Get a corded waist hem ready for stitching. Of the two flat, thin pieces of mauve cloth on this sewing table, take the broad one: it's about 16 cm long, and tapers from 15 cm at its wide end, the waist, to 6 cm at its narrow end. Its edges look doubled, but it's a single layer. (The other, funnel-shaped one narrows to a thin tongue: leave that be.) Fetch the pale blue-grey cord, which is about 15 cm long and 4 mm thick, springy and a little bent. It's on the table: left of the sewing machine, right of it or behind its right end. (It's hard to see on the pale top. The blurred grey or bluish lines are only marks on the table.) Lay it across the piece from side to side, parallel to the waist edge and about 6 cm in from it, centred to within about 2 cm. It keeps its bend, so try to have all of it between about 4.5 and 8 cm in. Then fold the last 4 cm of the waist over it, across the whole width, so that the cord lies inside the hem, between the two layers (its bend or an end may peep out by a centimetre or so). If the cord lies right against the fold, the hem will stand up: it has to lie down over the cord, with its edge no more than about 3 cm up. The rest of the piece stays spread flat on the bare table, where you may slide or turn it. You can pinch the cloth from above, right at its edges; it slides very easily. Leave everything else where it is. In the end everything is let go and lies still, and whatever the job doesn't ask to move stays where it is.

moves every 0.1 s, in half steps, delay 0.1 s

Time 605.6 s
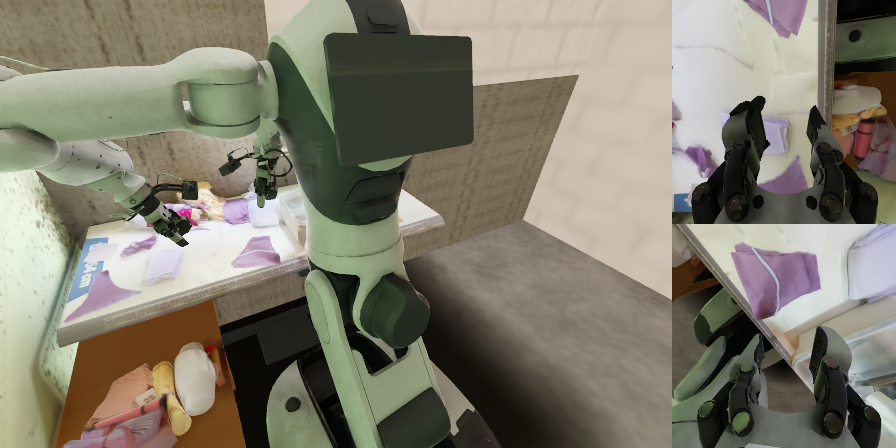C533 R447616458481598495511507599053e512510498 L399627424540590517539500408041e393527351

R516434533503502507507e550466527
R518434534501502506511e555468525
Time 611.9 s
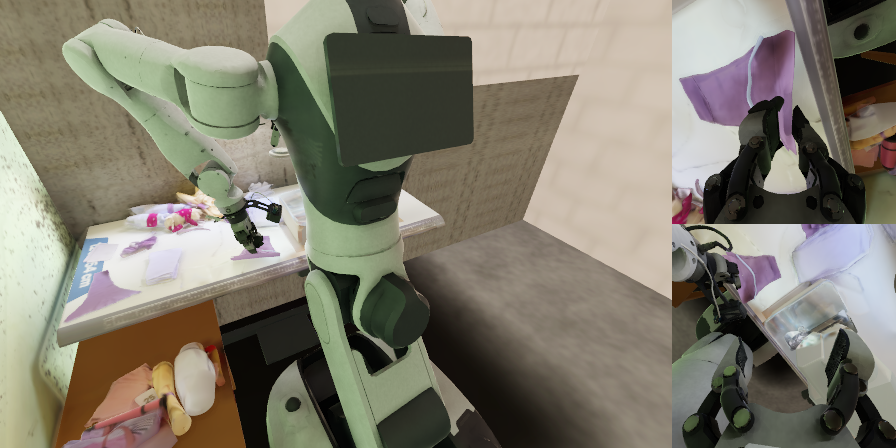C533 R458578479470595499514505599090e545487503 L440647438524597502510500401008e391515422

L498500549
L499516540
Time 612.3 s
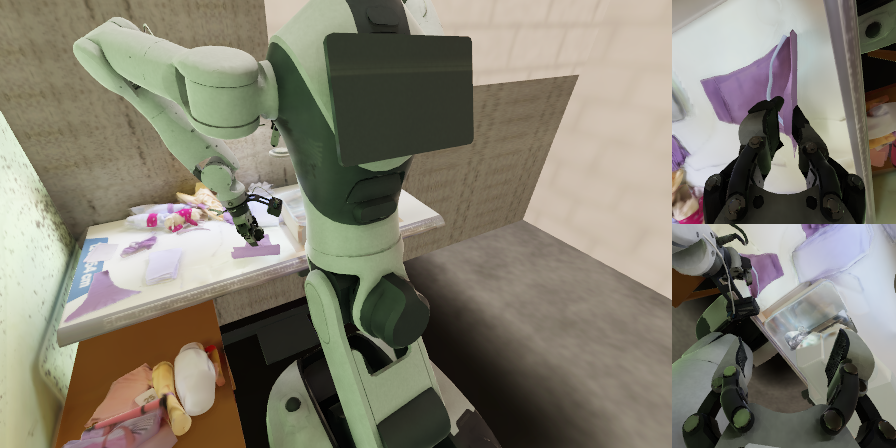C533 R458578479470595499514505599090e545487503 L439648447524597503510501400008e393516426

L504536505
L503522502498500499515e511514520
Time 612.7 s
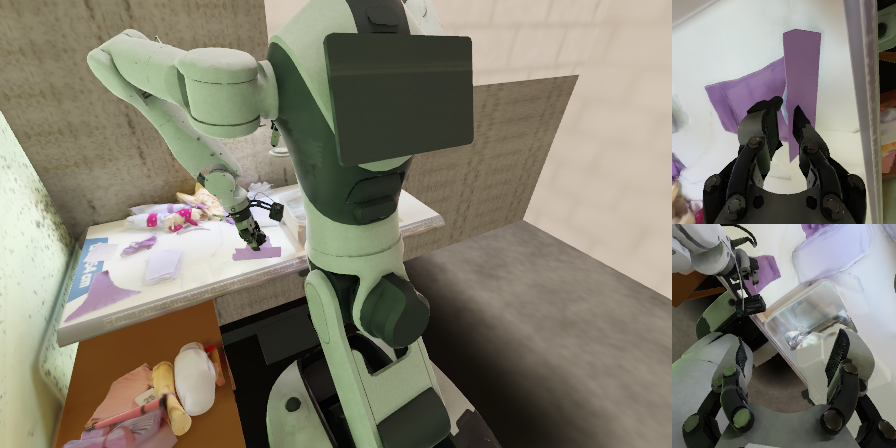C533 R458578479470595499514505599090e545487503 L439653448524597502510500401014e395520430

hold
hold
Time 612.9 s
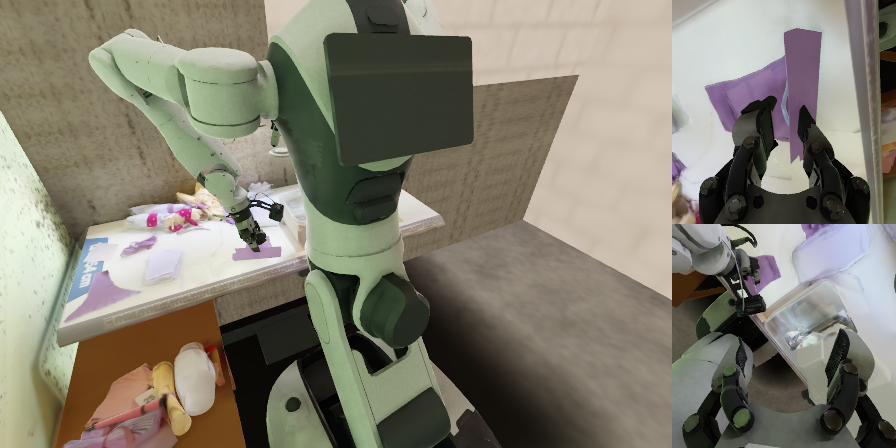C533 R458578479470595499514505599090e545487503 L439653448524597502510500400021e395520430

hold
hold
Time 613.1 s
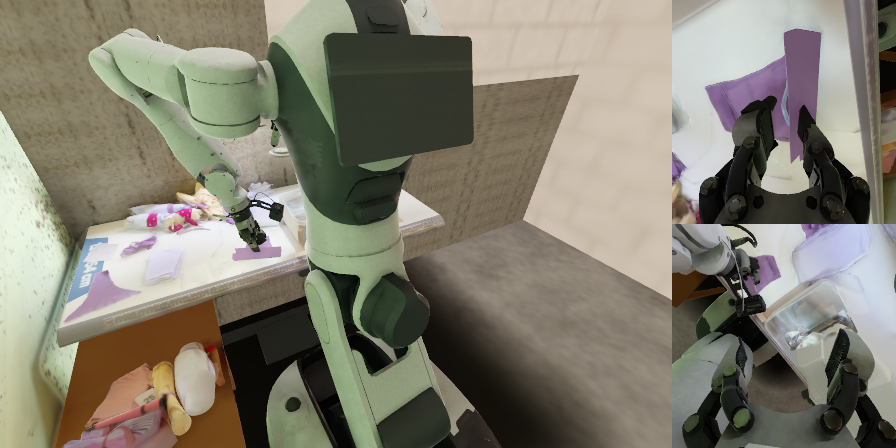C533 R458578479470595499514505599090e545487503 L439653448524597502510500400021e395520430

L500474500
L500446500
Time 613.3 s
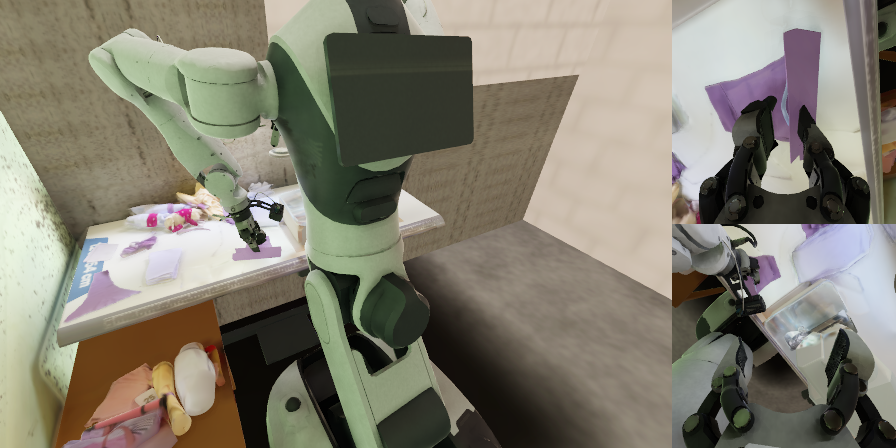C533 R458578479470595499514505599090e545487503 L439652448524597502509500400021e395519430

L500432500
L500430500
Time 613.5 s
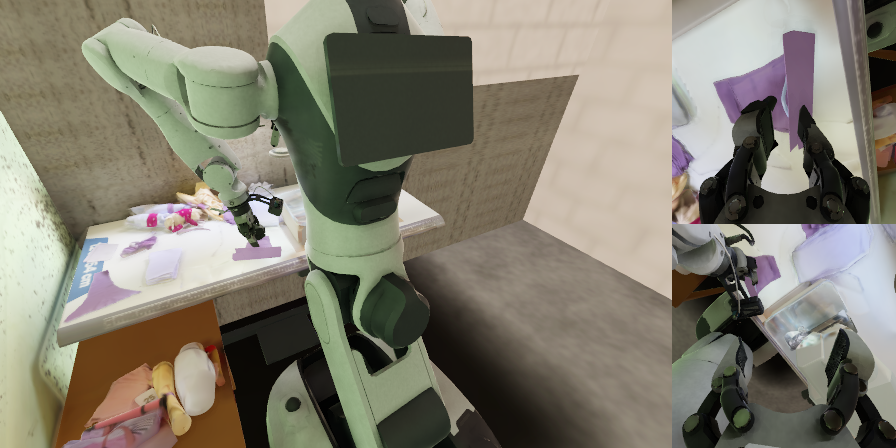C533 R458578479470595499514505599090e545487503 L439646448524597502509500400021e395514428

L494438498502498487528
L486446495504498476528
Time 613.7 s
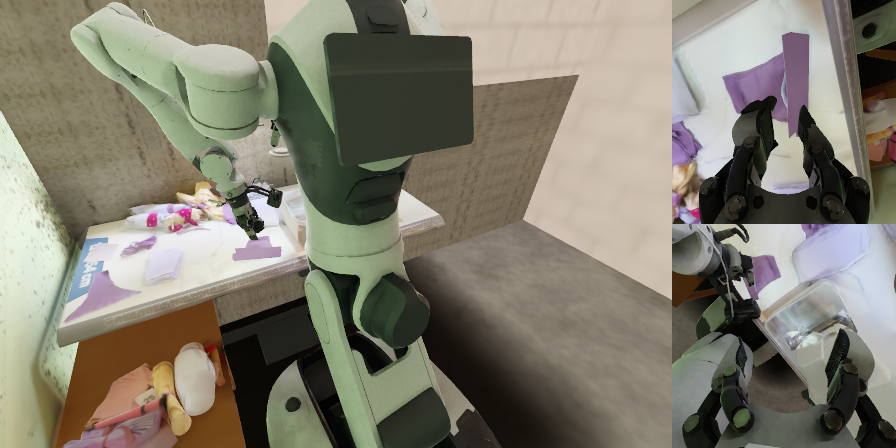C533 R458578479470595499514505599090e545487503 L440640448526596502509499400026e394508424

L477450494504498473540
L479450495504498473530
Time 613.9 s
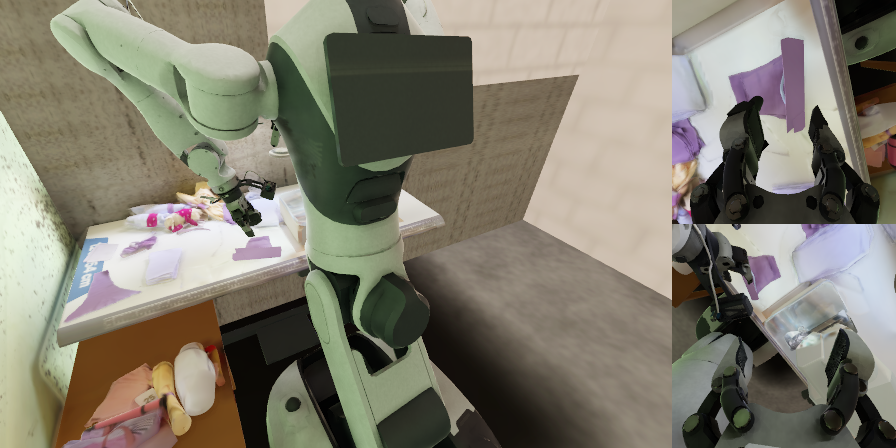C533 R458578479470595499514505599090e545487503 L439635447533594502509500400045e392506419

L477452499504496473540
L477452494504496473530
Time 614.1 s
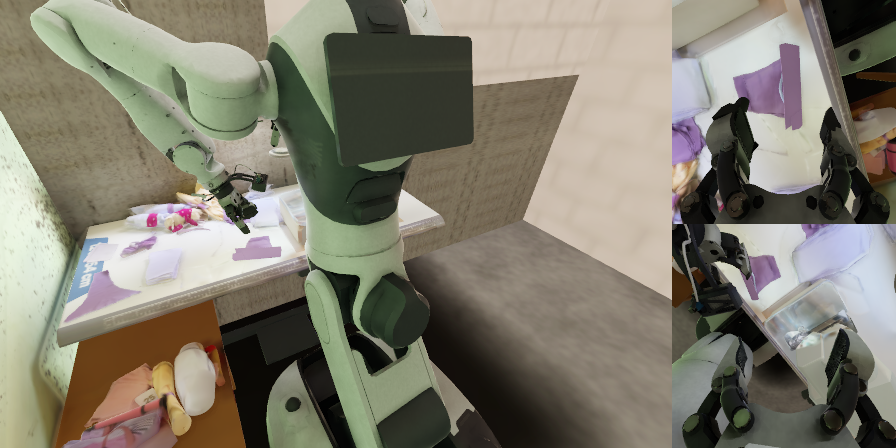C533 R458578479470595499514505599090e545487503 L437629446545589503508499400075e389503411

L484472499503498485518e487500455
L491492503501498498505e493504478
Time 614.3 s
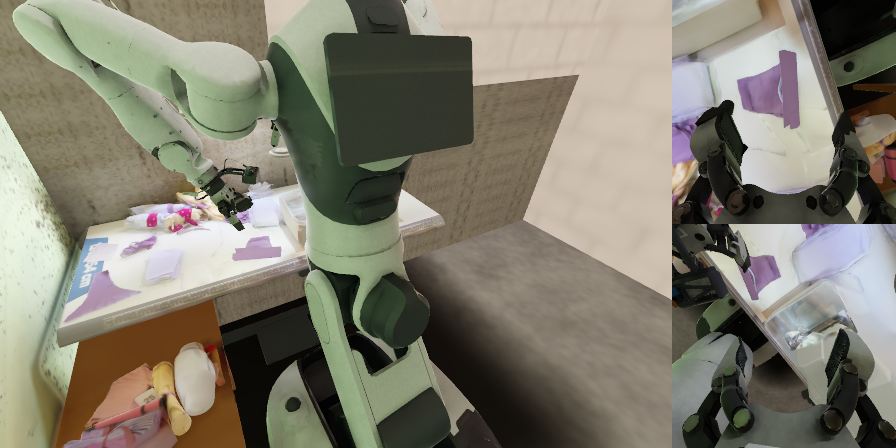C533 R458578479470595499514505599090e545487503 L436625445552585504509499400094e388502407

L499498504
hold
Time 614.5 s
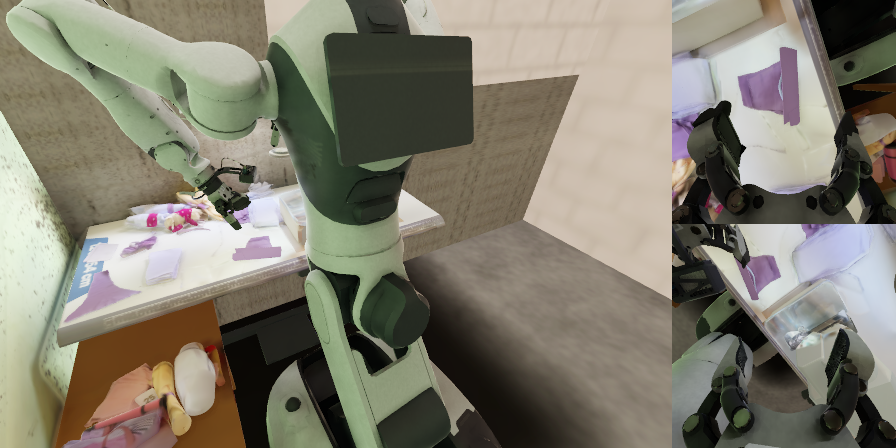C533 R458578479470595499514505599090e545487503 L434624445552585504509500400098e387503404

L504498501
L503498502
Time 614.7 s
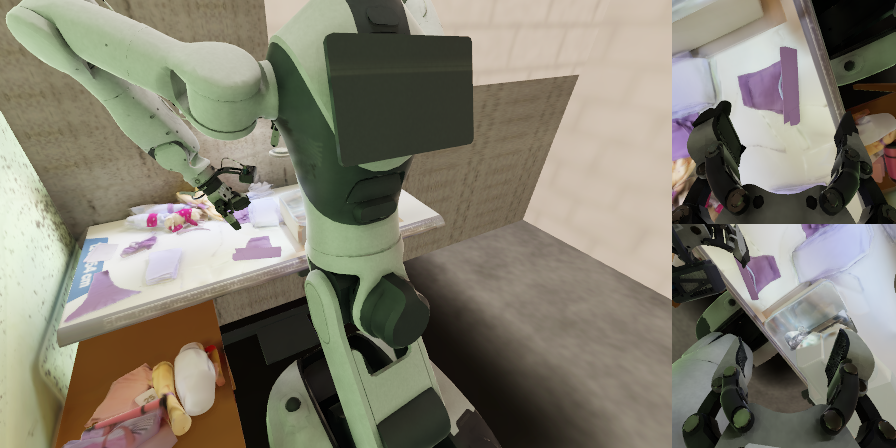C533 R458578479470595499514505599090e545487503 L434624445552585505509500400098e387503404

hold
hold
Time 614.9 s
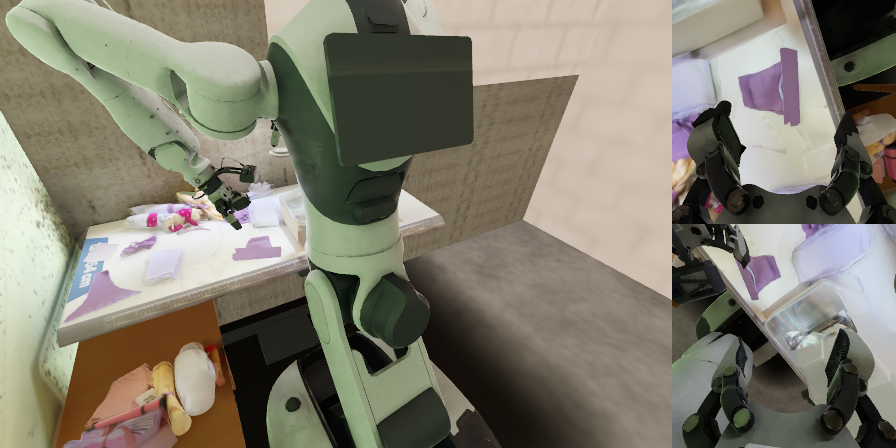C533 R458578479470595499514505599090e545487503 L434624445552585505510500400098e387503404

hold
hold
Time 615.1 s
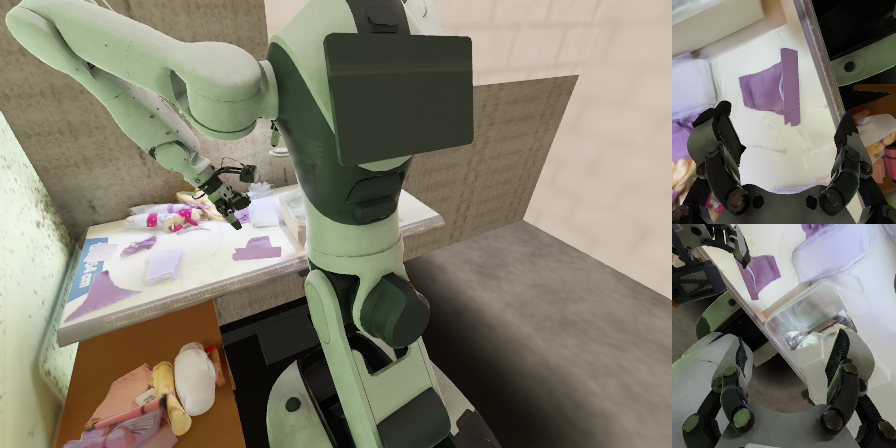C533 R458578479470595499514505599090e545487503 L434624445552585505510500400098e387503404

hold
hold
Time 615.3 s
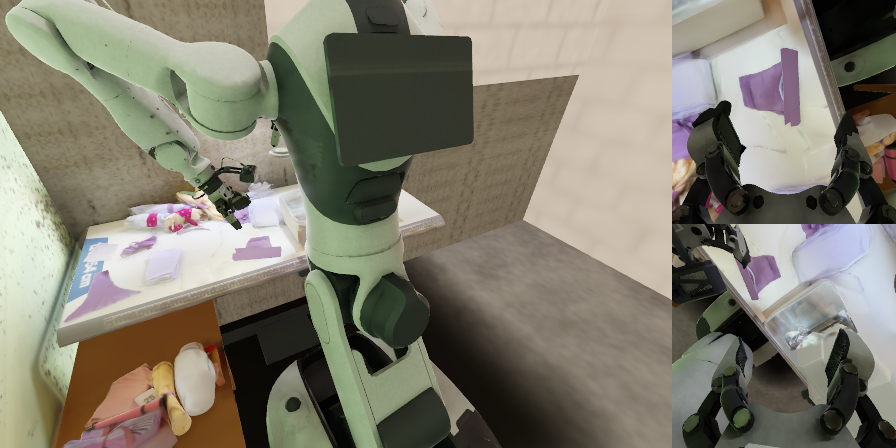C533 R458578479470595499514505599090e545487503 L434624446552585505510500400098e387503404

hold
hold
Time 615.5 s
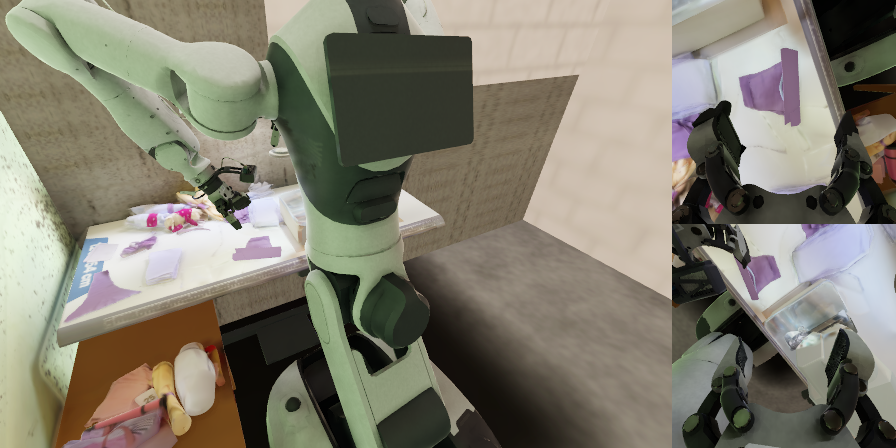C533 R458578479470595499514505599090e545487503 L434624446552585505510500400098e387503404

hold
hold
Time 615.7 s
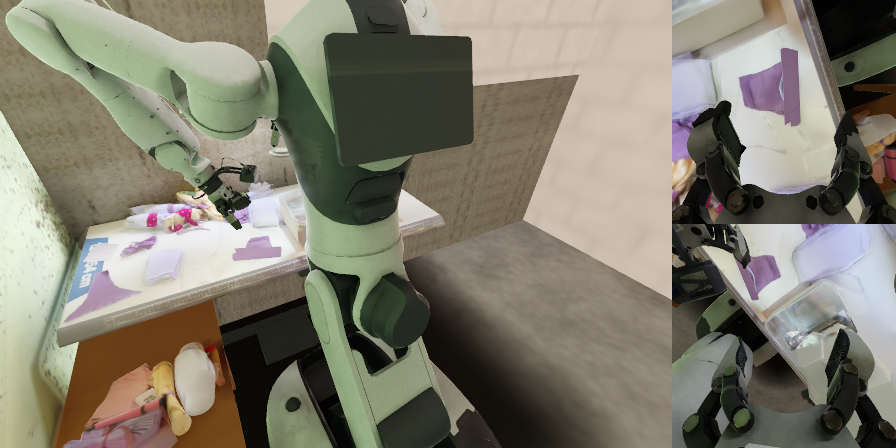C533 R458578479470595499514505599090e545487503 L434624446552585505510500400098e387503404

hold
hold
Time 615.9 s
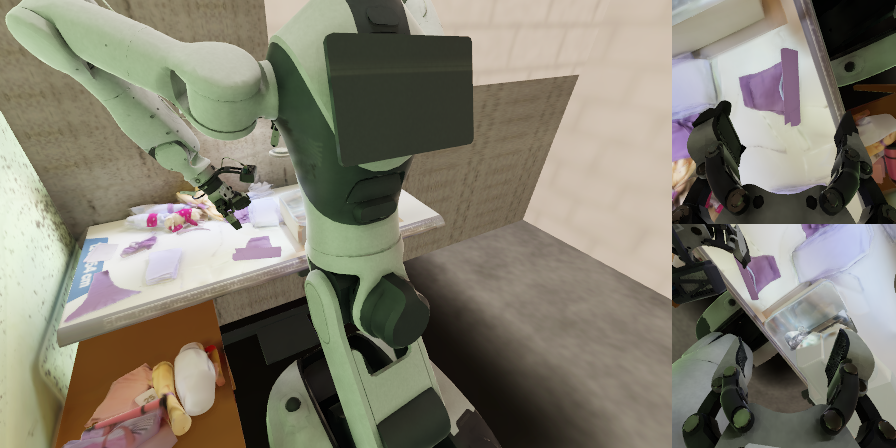C533 R458578479470595499514505599090e545487503 L434624446552585505510500400098e387503404

hold
hold
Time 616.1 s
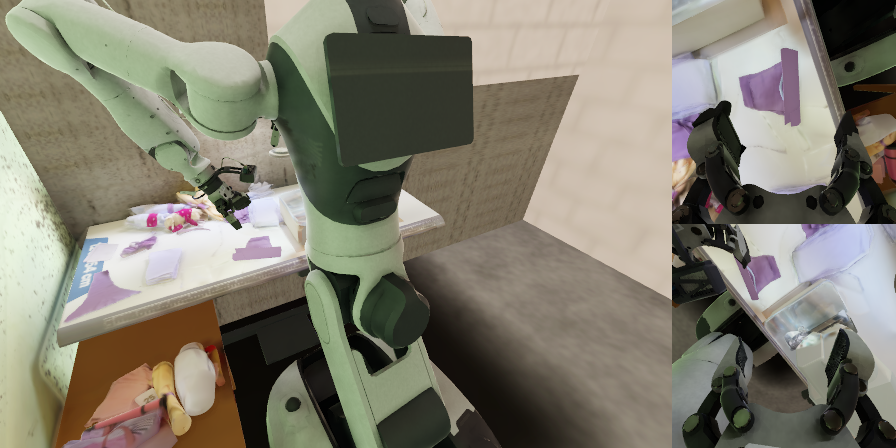C533 R458578479470595499514505599090e545487503 L434624446552585505510500400098e387503404

done
